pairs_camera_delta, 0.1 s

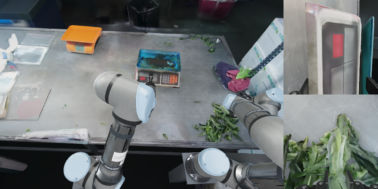R 573 125 967, -15 39 91, 79 -51 35, 31. L 62 -108 1078, 8 -51 86, 6 -86 -51, 88. Camera 935, 2 -54 -84

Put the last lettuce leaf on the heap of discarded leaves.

R: position x=+7 y=+17 z=-9 rotation rx=-0.2 ry=+0.7 rz=+1.1 grip=-1 | L: position x=+0 y=+0 z=+0 rotation rx=+0.0 ry=-0.1 rz=+0.1
